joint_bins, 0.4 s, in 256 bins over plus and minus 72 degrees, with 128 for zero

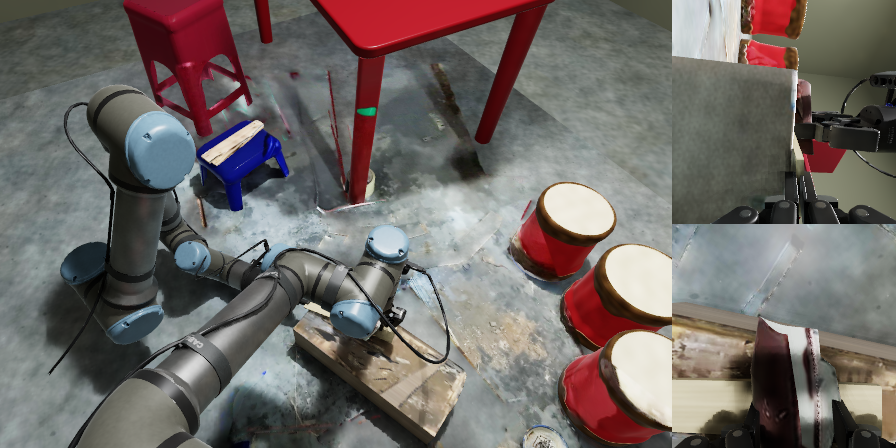R joints -56 -104 -103 -66 91 -1, 519 -107 129, -2 -2 -100, 58 -81 0, 51. L joints -73 -120 -153 -62 -19 -302, 416 27 97, 57 -81 16, 1 20 98, 5. Camera 260 -400 1034, 29 51 -81, 87 -49 0

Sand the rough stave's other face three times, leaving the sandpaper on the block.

132 129 126 129 128 132 33 128 128 128 128 128 128 1
